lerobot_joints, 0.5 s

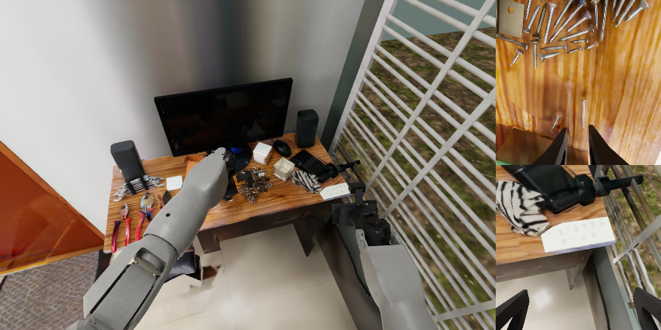R joints 7 -8 0 98 -1 -41 0, 586 -277 91, 77 -5 -63, 3 -99 12, 89. L joints 34 15 -37 -58 -52 39 77, 658 144 31, 1 0 -100, -95 -31 -1, 18. Torso joints -170. Base. Camera 161 61 826, 63 0 -77, 0 -100 0
{"right_j1.pos": 6.8, "right_j2.pos": -8.0, "right_j3.pos": 0.2, "right_j4.pos": 97.8, "right_j5.pos": -0.6, "right_j6.pos": -40.5, "right_j7.pos": 0.5, "right_grip.pos": 99, "left_j1.pos": 33.5, "left_j2.pos": 14.8, "left_j3.pos": -37.0, "left_j4.pos": -57.9, "left_j5.pos": -52.3, "left_j6.pos": 38.7, "left_j7.pos": 77.3, "left_grip.pos": 20, "t1.pos": -170.0, "forward.pos": 0.0, "left.pos": 0.0, "turn_left.pos": 0.0}

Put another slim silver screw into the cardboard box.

{"right_j1.pos": 6.8, "right_j2.pos": -8.0, "right_j3.pos": 0.2, "right_j4.pos": 97.8, "right_j5.pos": -0.6, "right_j6.pos": -40.5, "right_j7.pos": 0.5, "right_grip.pos": 99, "left_j1.pos": 33.2, "left_j2.pos": 14.3, "left_j3.pos": -37.1, "left_j4.pos": -57.7, "left_j5.pos": -52.3, "left_j6.pos": 39.3, "left_j7.pos": 77.6, "left_grip.pos": 21, "t1.pos": -170.0, "forward.pos": 0.0, "left.pos": 0.0, "turn_left.pos": 0.0}
